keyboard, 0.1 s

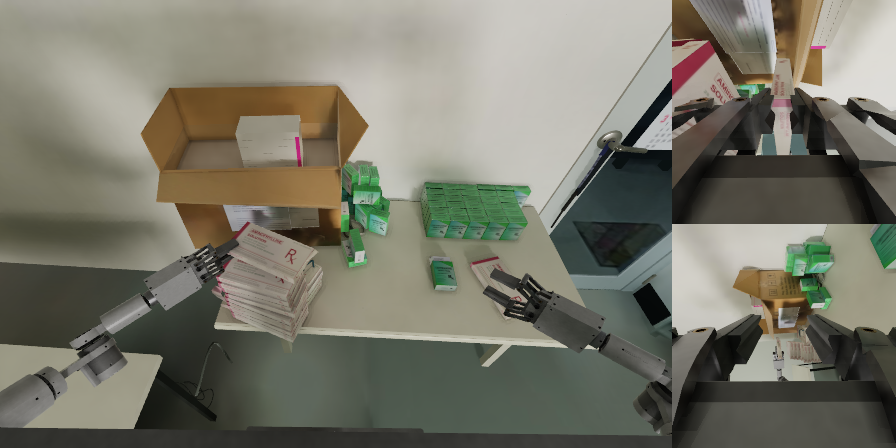R 372 655 399, -73 12 68, 6 99 -11, 50. L -264 660 505, 73 1 69, 2 -100 0, 13. Base. Camera 932, 0 75 67, 100 0 0

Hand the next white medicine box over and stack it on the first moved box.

R> a18 r13 s2 i2 q3 j1 z5 L> d26 r3 e1 x13
